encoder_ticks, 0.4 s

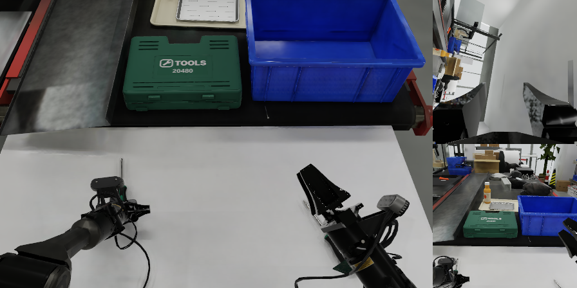R joints 8 68 -32 -31 -55 96, 329 -158 367, 78 53 33, -47 14 87, 53. L joints -13 122 -69 56 15 -73, 478 233 -23, 55 9 -83, -14 99 2, 47. Camera 1 1 883, 61 -2 -79, -3 -100 1
2140,2817,1687,1697,1421,3142,53,1904,3441,1267,2683,2219,1221,47

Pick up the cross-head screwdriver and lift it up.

2140,2817,1687,1697,1422,3142,53,1907,3448,1263,2707,2206,1199,0
